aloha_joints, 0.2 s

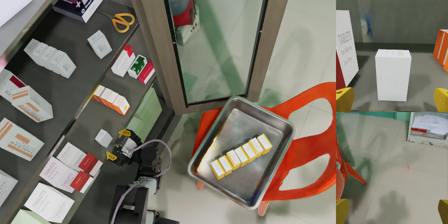R joints -63 92 96 -60 -48 -49, 279 -503 320, 84 1 -55, 2 -100 1, 94. L joints 5 85 15 66 -70 -5, 252 409 178, 26 97 -1, 97 -26 2, 80. Camera -3 -1 1289, 35 20 -92, 23 -96 -12
[0.089, 1.482, 0.258, 1.151, -1.220, -0.086, 0.86, -1.100, 1.598, 1.668, -1.055, -0.843, -0.853, 1.00]

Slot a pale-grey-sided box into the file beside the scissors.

[0.110, 1.489, 0.230, 1.168, -1.184, -0.066, 0.85, -1.100, 1.598, 1.668, -1.055, -0.843, -0.853, 1.00]
